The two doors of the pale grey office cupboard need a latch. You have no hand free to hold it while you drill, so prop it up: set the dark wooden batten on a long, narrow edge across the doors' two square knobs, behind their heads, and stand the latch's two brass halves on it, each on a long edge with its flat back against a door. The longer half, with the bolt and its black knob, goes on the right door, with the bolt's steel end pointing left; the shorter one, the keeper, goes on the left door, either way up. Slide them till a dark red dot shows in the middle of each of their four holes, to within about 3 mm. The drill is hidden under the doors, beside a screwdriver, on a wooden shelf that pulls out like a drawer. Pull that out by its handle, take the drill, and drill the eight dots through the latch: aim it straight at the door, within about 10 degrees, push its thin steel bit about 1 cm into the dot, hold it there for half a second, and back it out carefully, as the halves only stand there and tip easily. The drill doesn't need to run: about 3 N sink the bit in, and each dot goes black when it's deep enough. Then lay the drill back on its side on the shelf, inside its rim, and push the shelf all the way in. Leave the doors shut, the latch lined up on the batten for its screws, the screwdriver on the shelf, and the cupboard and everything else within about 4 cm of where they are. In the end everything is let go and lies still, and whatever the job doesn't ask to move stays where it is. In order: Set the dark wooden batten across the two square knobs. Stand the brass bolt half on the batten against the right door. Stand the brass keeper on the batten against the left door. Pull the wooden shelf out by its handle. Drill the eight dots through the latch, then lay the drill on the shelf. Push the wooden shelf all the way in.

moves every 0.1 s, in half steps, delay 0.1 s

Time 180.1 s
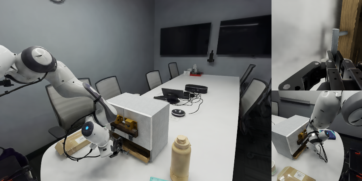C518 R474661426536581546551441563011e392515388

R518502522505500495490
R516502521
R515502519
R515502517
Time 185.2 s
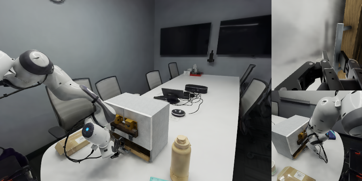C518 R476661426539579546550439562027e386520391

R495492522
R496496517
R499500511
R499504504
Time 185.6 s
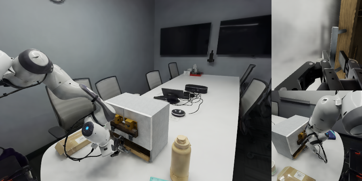C518 R476660428539579548549438561027e385519390

R501506502
R501506502
R499500498
R498496494
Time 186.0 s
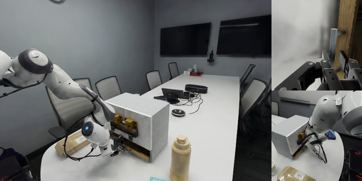C518 R475660429539579548550438561027e385518390

R495482487
R486470479
R479454468
R472440462
R467430459500498500534e456430489
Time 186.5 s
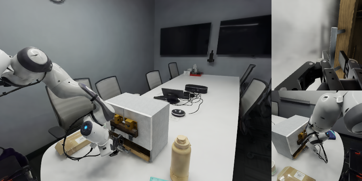C518 R474658427539579547550439561027e384516390

R464426458502498499534e451428488
R466434463502498501530
R465444468503498503522
R473456476505498503513
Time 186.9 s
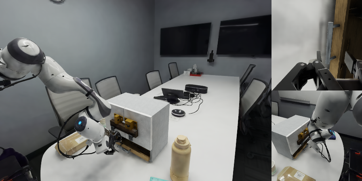C518 R471649422540579546549439562052e380508389

R480466480505496503500
R488474487505496503500e478480495
R492482492504496501500e481488499
R493486496
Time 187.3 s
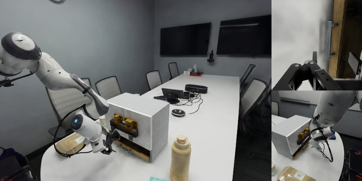C518 R469646420540579546550439561061e378504388

R493490498
R496490499
R498490499
R497492497
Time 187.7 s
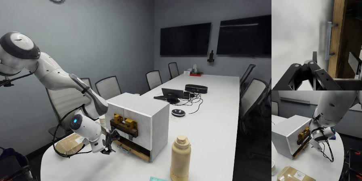C518 R468645419540579547549438562061e377504388

R495494497
R496496499
R496498501
hold
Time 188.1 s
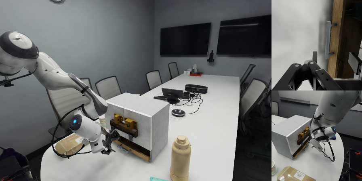C518 R468644419539579548549438561061e376503388

hold
hold
hold
hold
